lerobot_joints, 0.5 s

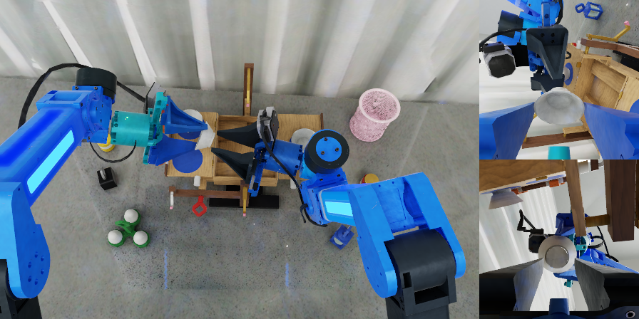R joints 16 142 73 77 -63 19, 464 35 190, 22 97 5, -96 20 19, 38. L joints 0 135 101 -43 70 -22, 472 77 198, 8 -94 -33, -17 31 -94, 55. Camera 145 4 802, 42 0 -91, 1 -100 1
{"right_j1.pos": 15.9, "right_j2.pos": 141.8, "right_j3.pos": 73.4, "right_j4.pos": 77.5, "right_j5.pos": -62.8, "right_j6.pos": 18.6, "right_grip.pos": 46, "left_j1.pos": 0.0, "left_j2.pos": 134.6, "left_j3.pos": 101.5, "left_j4.pos": -42.8, "left_j5.pos": 69.9, "left_j6.pos": -22.4, "left_grip.pos": 65}

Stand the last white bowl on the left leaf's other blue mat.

{"right_j1.pos": 4.5, "right_j2.pos": 117.9, "right_j3.pos": 57.4, "right_j4.pos": 31.8, "right_j5.pos": -57.3, "right_j6.pos": -8.2, "right_grip.pos": 48, "left_j1.pos": -1.3, "left_j2.pos": 134.6, "left_j3.pos": 110.0, "left_j4.pos": -57.4, "left_j5.pos": 50.6, "left_j6.pos": -2.2, "left_grip.pos": 17}
